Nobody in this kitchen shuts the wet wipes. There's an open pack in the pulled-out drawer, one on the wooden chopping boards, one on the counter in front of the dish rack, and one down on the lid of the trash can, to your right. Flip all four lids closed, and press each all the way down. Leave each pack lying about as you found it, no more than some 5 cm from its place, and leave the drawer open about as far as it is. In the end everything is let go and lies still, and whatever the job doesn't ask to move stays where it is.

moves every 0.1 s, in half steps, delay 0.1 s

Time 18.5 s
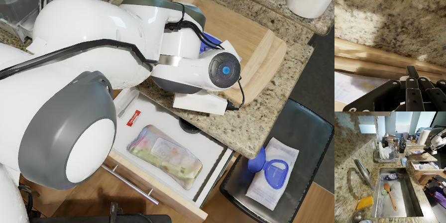C561 R532693392496581558401488509000e464575291

R536428560501504494500
R539432572502504496500
R542454587
R549478597
R556512600
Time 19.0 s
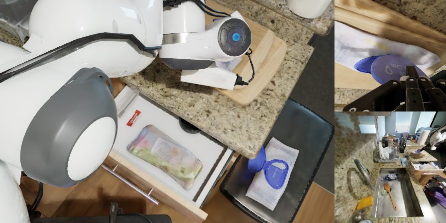C561 R536679405497580560401489510000e465577294

R560536599
R558554582
R554562565
R543556546
R532546534
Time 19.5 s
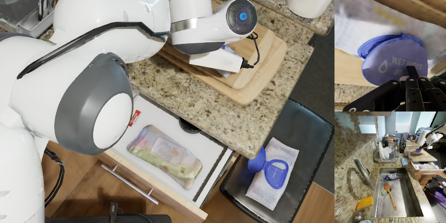C561 R543687418498581558401490511000e468587304

R522536526
R516528520
R513526515
R511526512
R508520509
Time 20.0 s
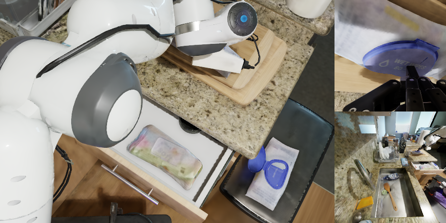C561 R545691421498582558401491511000e471592307

R507518507
R508518504
R507518503
R507518503
R507518503
R507518503
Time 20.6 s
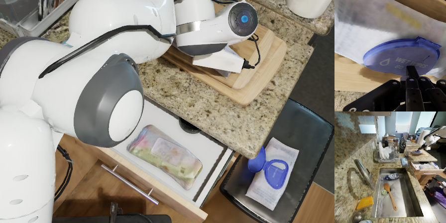C561 R546691421498581558401490511000e471592308

R506518501
R504518499
R503518498
R503518498
R502518496
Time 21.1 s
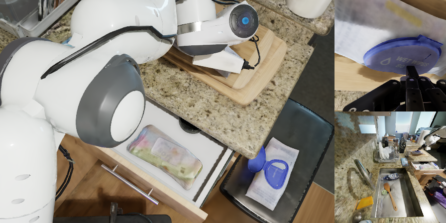C561 R546691422498580559401489512000e472592307

R502518496
R504494492
R508472490
R525450462498500497500
R543428432496502498500
R568420386494504502500
R578418351494508506500
R581432324493510512500
R579448314493512512500
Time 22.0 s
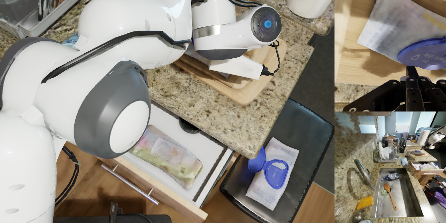C561 R561684407501582558402489517000e475588302

R573466313493510512500
R569478316492510510500
R567490321491510511500
R567498324491510511500
R569506328492512510500
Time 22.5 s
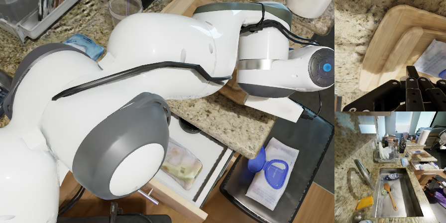C561 R579683378501584554405484527000e481583293

R571512331492512510500
R574522334492512510500
R576532337492510510500
R579546342492510510500
R583558347491508508500
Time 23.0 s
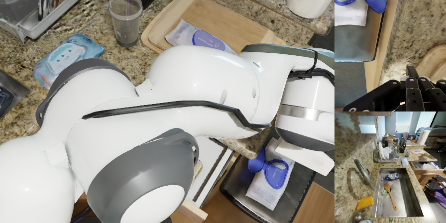C561 R596690344500586551411478539000e491585286

R584566361493506507500
R583572373492506506500
R570564404495504503500
R556552433
R536524471
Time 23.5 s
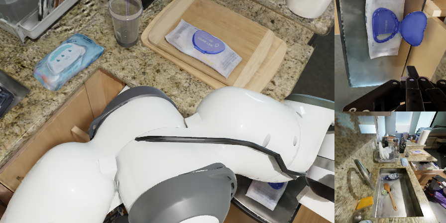C561 R610705318499589546414476546000e502593283

R522500497
R512482511
R507474514
R504474509
R502476506
